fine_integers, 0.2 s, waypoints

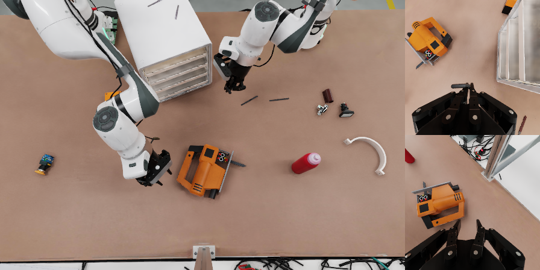R 717 -129 142, 26 29 -92, 78 -63 2, 45. L 371 114 169, 10 -22 -97, -89 -45 1, 8. Camera 868 15 1010, -34 -1 -94, 1 100 -1
71685,-12943,14174,-26513,-12673,-5445,4535,37056,11430,16885,25463,-15599,3023,823

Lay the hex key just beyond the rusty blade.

66441,-19330,19372,-26209,-12980,-5152,4506,27356,15116,17101,25289,-17190,1478,14
